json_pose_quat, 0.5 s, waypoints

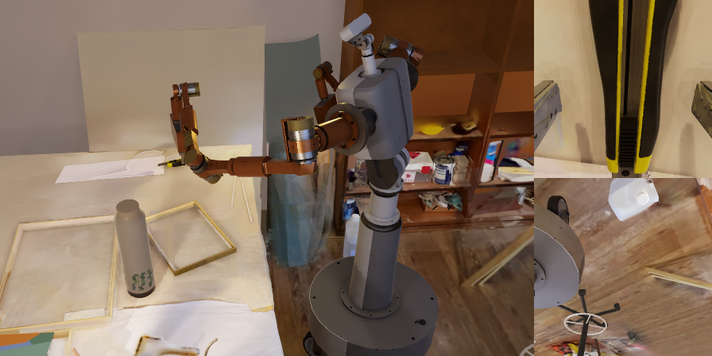R 436 -456 -97, -31 -1 -95, 1 -100 1, 84. L 766 242 35, 0 -1 -100, -74 68 -1, 60. Base. Camera -492 1732 1246, 42 -71 -56, -86 -51 0
{"right": {"position": [0.436, -0.456, -0.097], "rotation": [0.006, 0.988, 0.002, -0.156], "gripper": 0.084}, "left": {"position": [0.766, 0.242, 0.035], "rotation": [0.001, 0.401, -0.916, 0.004], "gripper": 0.060}, "base": [0.000, 0.000, 0.000]}

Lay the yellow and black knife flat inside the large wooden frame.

{"right": {"rotation": [0.006, 0.988, 0.001, -0.157]}, "left": {"position": [0.765, 0.243, 0.017], "rotation": [0.000, 0.404, -0.915, 0.003], "gripper": 0.052}}
